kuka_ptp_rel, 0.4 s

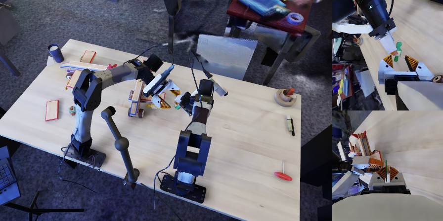R joints 4 83 62 -41 -34 24, 337 -120 148, 35 58 -74, -7 -77 -63, 15. L joints -27 115 94 -45 46 104, 352 -83 146, -7 -77 -64, -64 53 -56, 58. Camera -246 -248 1037, 51 17 -85, 32 -95 0

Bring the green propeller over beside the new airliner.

R: PTP_REL {A1 -0.05, A2 0.00, A3 -0.04, A4 0.27, A5 -0.29, A6 -0.01}
R: GRIP(0.0)
L: PTP_REL {A1 -1.32, A2 0.98, A3 -0.01, A4 2.14, A5 -0.53, A6 -1.67}
